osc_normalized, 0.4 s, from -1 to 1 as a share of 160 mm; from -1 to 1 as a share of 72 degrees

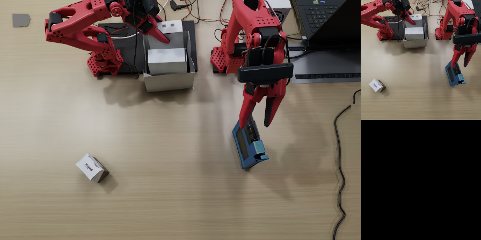R -45 -1 120, -17 65 -74, -98 -16 8, 45. L 249 192 180, 76 3 -65, -13 99 -10, 46. Camera 397 30 605, -35 1 -94, 4 100 -1

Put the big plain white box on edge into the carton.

[-0.011, -0.002, -0.003, 0.003, 0.007, 0.001, 0.00, 0.029, 0.014, -0.076, 0.047, 0.020, -0.042, 0.11]
